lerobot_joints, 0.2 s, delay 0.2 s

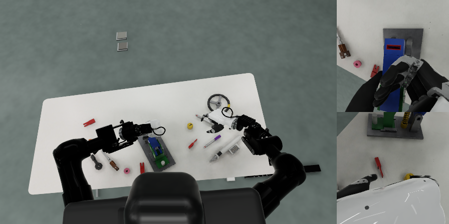R joints 50 -48 9 68 -81 1 30, 427 -224 132, -18 71 -68, 92 37 14, 56, tips -35 106 225, -28 177 203, -40 120 159, -60 125 150, -80 130 142. L joints -86 18 6 -84 114 -34 -11, 388 52 126, -16 20 -97, 40 -88 -25, 36, tips 36 117 224, 31 171 207, 41 123 159, 61 128 151, 82 135 145. Camera 22 -29 1224, 41 -1 -91, -6 -100 -2
{"right_j1.pos": 49.5, "right_j2.pos": -48.0, "right_j3.pos": 9.2, "right_j4.pos": 68.0, "right_j5.pos": -81.2, "right_j6.pos": 0.8, "right_j7.pos": 29.9, "right_grip.pos": 58, "right_thumb_x.pos": -35.5, "right_thumb_y.pos": 106.4, "right_thumb_z.pos": 224.8, "right_index_x.pos": -27.9, "right_index_y.pos": 177.4, "right_index_z.pos": 203.0, "right_middle_x.pos": -39.5, "right_middle_y.pos": 119.9, "right_middle_z.pos": 158.6, "right_ring_x.pos": -60.0, "right_ring_y.pos": 125.0, "right_ring_z.pos": 150.0, "right_little_x.pos": -80.1, "right_little_y.pos": 129.9, "right_little_z.pos": 142.1, "left_j1.pos": -86.2, "left_j2.pos": 17.7, "left_j3.pos": 6.0, "left_j4.pos": -84.0, "left_j5.pos": 114.4, "left_j6.pos": -33.9, "left_j7.pos": -11.0, "left_grip.pos": 39, "left_thumb_x.pos": 36.2, "left_thumb_y.pos": 117.5, "left_thumb_z.pos": 224.3, "left_index_x.pos": 30.9, "left_index_y.pos": 170.8, "left_index_z.pos": 207.3, "left_middle_x.pos": 41.0, "left_middle_y.pos": 122.7, "left_middle_z.pos": 159.2, "left_ring_x.pos": 61.3, "left_ring_y.pos": 127.8, "left_ring_z.pos": 151.1, "left_little_x.pos": 81.7, "left_little_y.pos": 134.6, "left_little_z.pos": 144.6}

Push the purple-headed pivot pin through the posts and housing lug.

{"right_j1.pos": 31.0, "right_j2.pos": -45.2, "right_j3.pos": 19.2, "right_j4.pos": 53.6, "right_j5.pos": -97.7, "right_j6.pos": -17.6, "right_j7.pos": 35.3, "right_grip.pos": 60, "right_thumb_x.pos": -35.5, "right_thumb_y.pos": 107.2, "right_thumb_z.pos": 224.7, "right_index_x.pos": -28.0, "right_index_y.pos": 177.0, "right_index_z.pos": 203.1, "right_middle_x.pos": -39.5, "right_middle_y.pos": 119.9, "right_middle_z.pos": 158.5, "right_ring_x.pos": -60.0, "right_ring_y.pos": 125.0, "right_ring_z.pos": 150.0, "right_little_x.pos": -80.1, "right_little_y.pos": 129.9, "right_little_z.pos": 142.0, "left_j1.pos": -86.2, "left_j2.pos": 17.7, "left_j3.pos": 6.0, "left_j4.pos": -84.1, "left_j5.pos": 114.4, "left_j6.pos": -33.9, "left_j7.pos": -11.0, "left_grip.pos": 0, "left_thumb_x.pos": 36.2, "left_thumb_y.pos": 117.3, "left_thumb_z.pos": 224.3, "left_index_x.pos": 31.0, "left_index_y.pos": 170.7, "left_index_z.pos": 207.3, "left_middle_x.pos": 41.0, "left_middle_y.pos": 122.7, "left_middle_z.pos": 159.2, "left_ring_x.pos": 61.3, "left_ring_y.pos": 127.8, "left_ring_z.pos": 151.0, "left_little_x.pos": 81.7, "left_little_y.pos": 134.6, "left_little_z.pos": 144.6}
